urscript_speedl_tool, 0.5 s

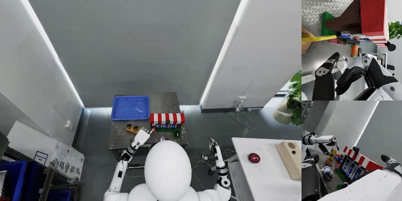R 344 950 386, -87 -31 38, 49 -46 74, 105, tips -4 64 214, -2 189 204, -15 117 145, -33 120 143, -51 125 142. L -5 1009 521, 77 46 44, 49 -87 7, 48, tips 86 91 178, 89 167 183, 74 120 126, 90 121 117, 107 125 111. Camera 1117, 0 78 63, 100 0 0

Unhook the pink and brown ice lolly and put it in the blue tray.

speedl(in_tool([0.000, 0.000, 0.000, 0.00, 0.00, 0.00]), a=5) # right
rq_move(0) # right
set_thumb([0.000, 0.000, 0.000]) # right
set_index([0.000, 0.000, 0.000]) # right
set_middle([0.000, 0.000, 0.000]) # right
set_ring([0.000, 0.000, 0.000]) # right
set_little([0.000, 0.000, 0.000]) # right
speedl(in_tool([0.000, -0.001, 0.031, 0.27, 0.08, 0.40]), a=5) # left
rq_move(140) # left
set_thumb([0.000, 0.000, 0.000]) # left
set_index([0.000, 0.000, 0.000]) # left
set_middle([0.000, 0.000, 0.000]) # left
set_ring([0.000, 0.000, 0.000]) # left
set_little([0.000, 0.000, 0.000]) # left
